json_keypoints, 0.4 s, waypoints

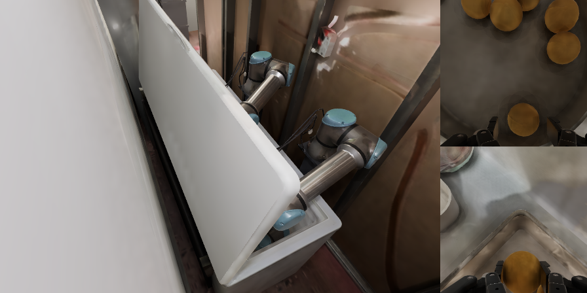R 317 -19 69, -19 -25 -95, -66 74 -6, 46. L 417 452 53, 0 0 -100, -98 -19 0, 63. Camera 769 695 1471, -31 -59 -75, -89 46 0
{"right": {"points": [339.8, 10.8, 182.6, 339.3, -43.5, 70.5, 295.1, 6.0, 66.5]}, "left": {"points": [416.2, 452.2, 173.2, 375.8, 444.5, 53.0, 457.6, 460.5, 53.4]}}

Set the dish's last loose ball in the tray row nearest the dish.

{"right": {"points": [332.5, 2.0, 152.8, 318.2, -37.5, 39.7, 301.0, -18.2, 38.1]}, "left": {"points": [413.6, 452.1, 145.1, 372.8, 444.5, 25.1, 454.6, 460.3, 25.2]}}
